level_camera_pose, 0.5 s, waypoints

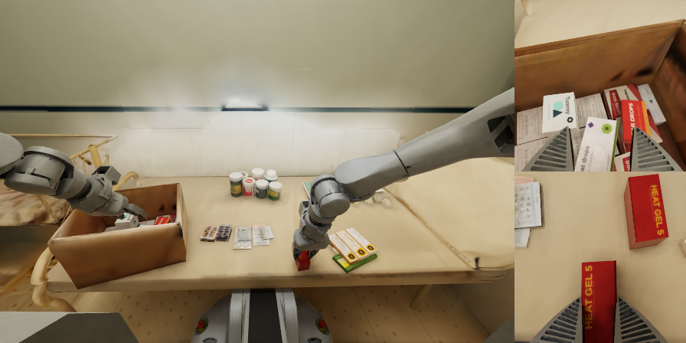R 162 573 461, -2 97 26, 100 0 8, 36. L -443 449 528, -2 83 56, 100 0 4, 73. Base. Camera 604, 0 45 89, 100 0 0
R540643365498597526600500508036 L389612382498583556600500504073 B500500500

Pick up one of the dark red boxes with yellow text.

R541643365497597525600501508032 L389611382498583556600500503074 B499500500
